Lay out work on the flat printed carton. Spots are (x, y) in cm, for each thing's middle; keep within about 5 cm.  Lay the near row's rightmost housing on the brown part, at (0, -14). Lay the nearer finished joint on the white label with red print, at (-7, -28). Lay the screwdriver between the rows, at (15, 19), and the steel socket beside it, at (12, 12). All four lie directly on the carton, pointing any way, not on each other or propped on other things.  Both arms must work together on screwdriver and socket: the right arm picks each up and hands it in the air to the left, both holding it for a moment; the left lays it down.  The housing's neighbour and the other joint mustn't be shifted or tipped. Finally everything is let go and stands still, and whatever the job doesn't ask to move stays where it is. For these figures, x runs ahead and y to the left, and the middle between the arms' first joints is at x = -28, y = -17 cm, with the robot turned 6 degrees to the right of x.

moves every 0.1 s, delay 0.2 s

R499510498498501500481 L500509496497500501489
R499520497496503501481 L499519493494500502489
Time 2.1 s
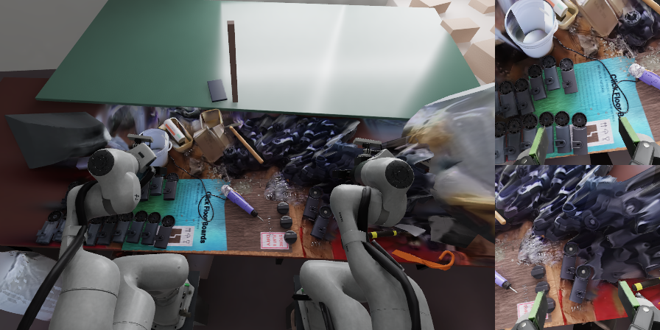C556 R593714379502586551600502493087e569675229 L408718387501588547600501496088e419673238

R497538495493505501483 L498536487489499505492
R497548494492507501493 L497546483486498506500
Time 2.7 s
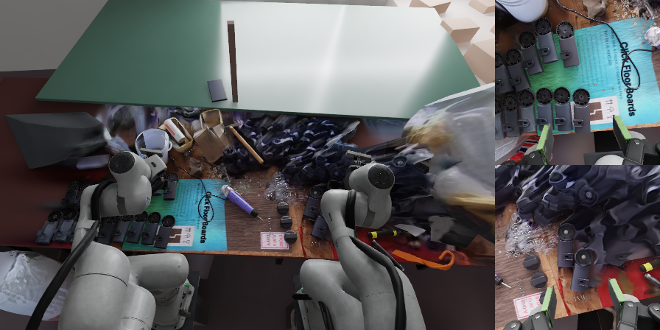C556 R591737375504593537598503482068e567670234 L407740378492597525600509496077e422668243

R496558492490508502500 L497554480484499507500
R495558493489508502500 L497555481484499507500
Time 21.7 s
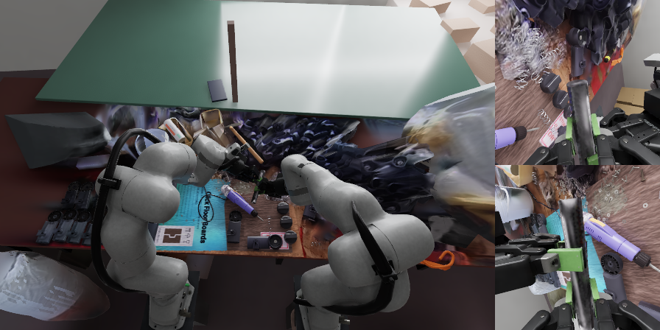C556 R509766392426564522561577481022e570646292 L515766402578557476555418484023e429654331

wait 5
R500500500500500500528
R500500500500500500528
R509493498500500500528
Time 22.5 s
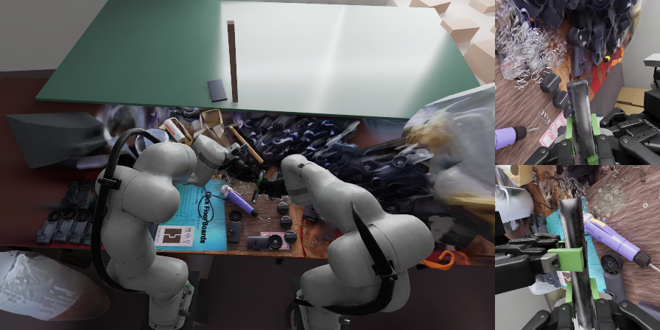C556 R509766392426564522561577481022e571646292 L515766402578557476555418484023e429654331

R517487496500500500519
R536481498499502499509 L491495502
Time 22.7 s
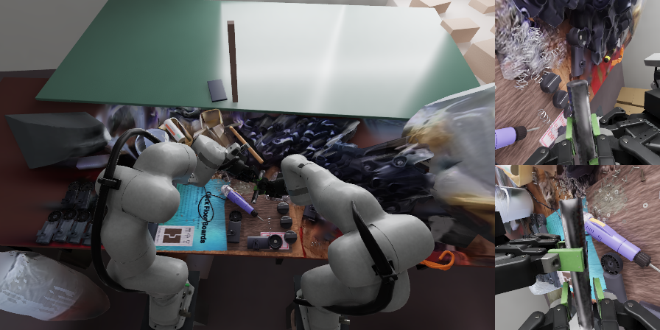C556 R510766392426564522561577481036e571646291 L515766402578557476555418484023e429654331

R548481501498504498500 L481490503
R558491511496508497500 L464493499505507504490
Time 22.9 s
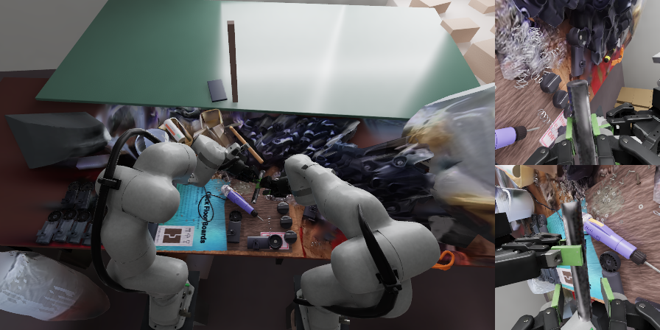C556 R514762391427564523561577481050e572646287 L515766402578557476555418484023e428653331

R558500518495511497500 L454502494510514508490
R558508522495512496500 L449510491512518510490
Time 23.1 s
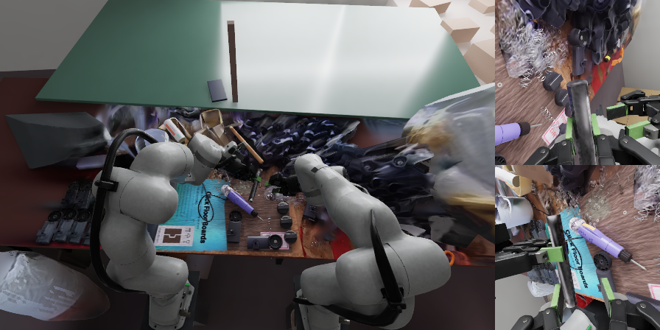C556 R526759393429566525562575476050e574647281 L510764403577559476556419481023e427653329

R558507523495512495500 L447512490512519510490
R560506518495512495500 L445513489512519511490
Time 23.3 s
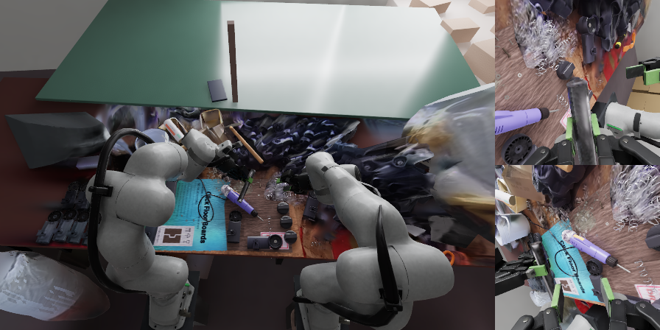C556 R538759396433569529561573468050e574647281 L500765402570566473558425468023e426651327

R561507514494512496500 L447512489513519511490
R562509508494512496500 L447513489513518511490
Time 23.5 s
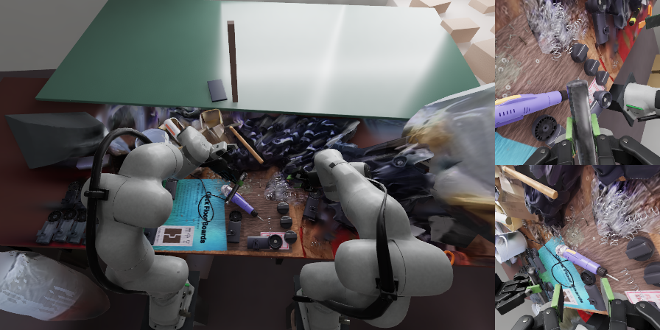C556 R551760400438572532560569460050e574646284 L488768400561573470558433453023e424650324

R562510505495512495500 L446514490513518511490
R561510499495512495500 L445514490513519511490
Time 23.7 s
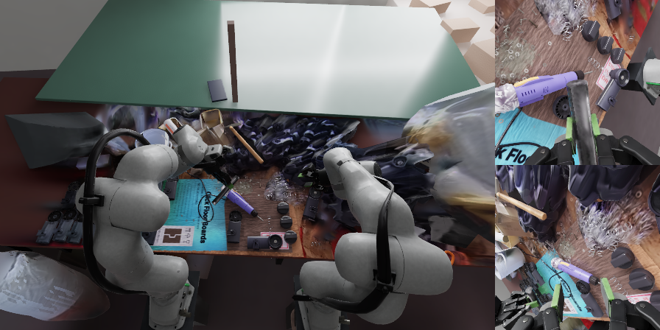C556 R564762402444575535558566451050e575646286 L477771398551581470555443439023e423649321

R561510494495512496500 L446514490513519511490
R562511489494512496500 L446514490513518511490
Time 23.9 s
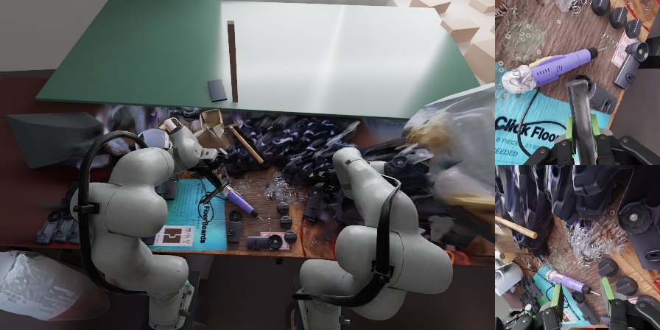C556 R577764403450578537555562444050e575646288 L465774396540587472549454426023e422648317

R561512487494513495500 L446514490513518511490
R558515483494513495500 L445514490514518511490
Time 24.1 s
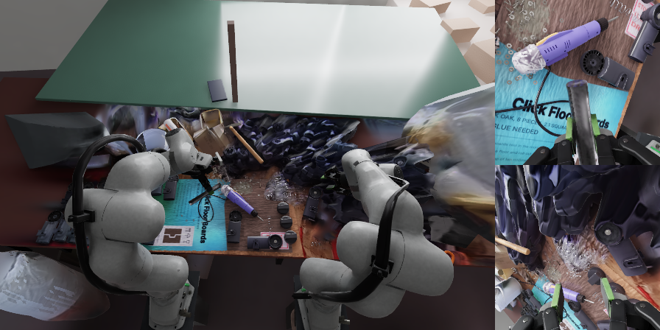C556 R590766401455581538551558436050e576646288 L454776395529593476541465416023e422647313

R556517479494514495500 L445514490514519511490
R554520474494513495500 L449519490514519511490
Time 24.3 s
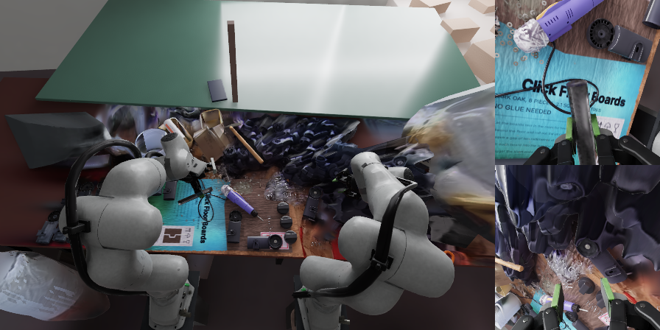C556 R603768397462584539546553429050e577646289 L443779393519597482532476408023e421647308

R552521472495513495500 L454523492513518511490
R550523470495512496500 L468539495509511507490
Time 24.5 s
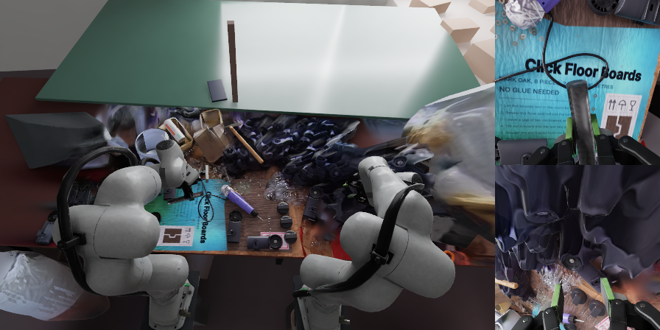C556 R615772392469587539540549422050e578646291 L432782391509599490519488403023e421646303

R551525467495512496500 L478552497504505503490
R548525466495511496500 L491554501
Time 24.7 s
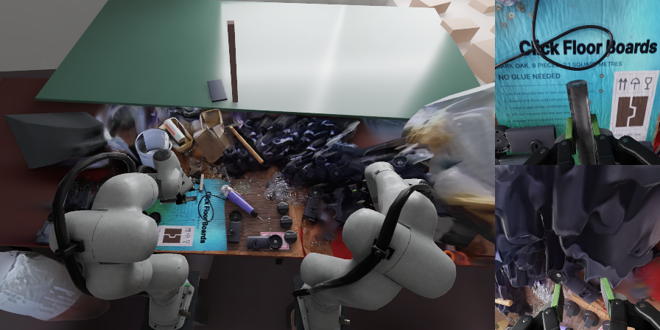C556 R625776386475589538533545417050e579646292 L423788390501600498509498400023e420646303

R547525466495510496500 L497547504
R544526464495509496500 L501528504
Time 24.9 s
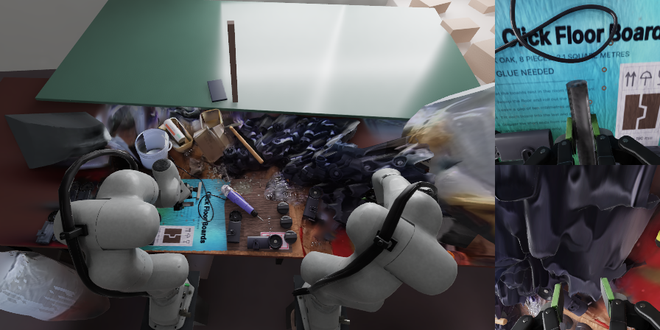C556 R636781379481591537527541413050e582647295 L420799388500600499506499400023e419647311

R545527464496509496500 L500519502
R542526465496510496500 L499513502
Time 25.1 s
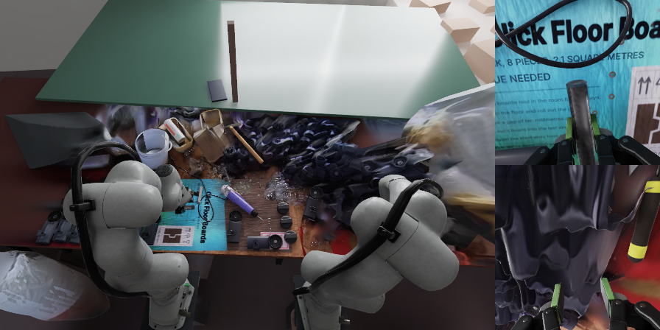C556 R645786371486593535521537409050e585647298 L419807389500600500506500400023e418650322

R539525467496510497500 L499511501
R528519476497507497500 L500509501
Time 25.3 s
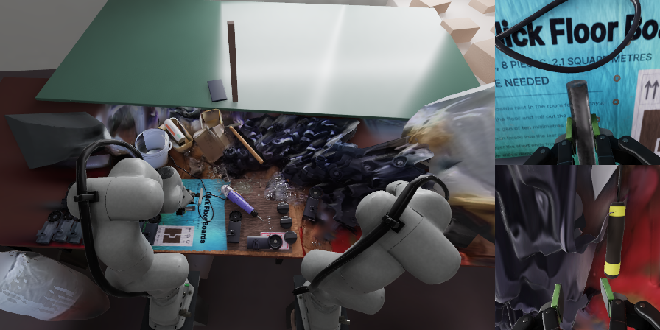C556 R654792363492594532515533407050e588648302 L419811389500600500506500400023e418651327

R520513484499505498500 L500507501
R509506494 L500504502
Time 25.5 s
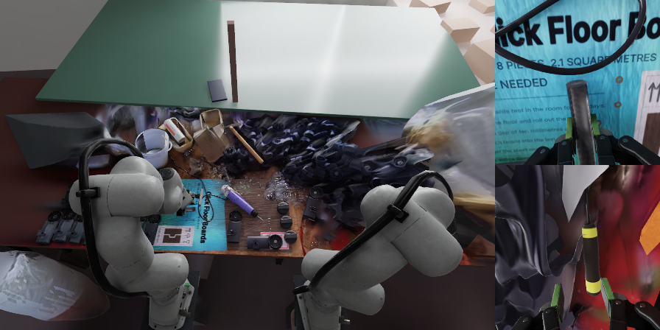C556 R661797356496595530509530405050e592650306 L419813389500600500506500400023e417652329

R503502499 L500502502
hold
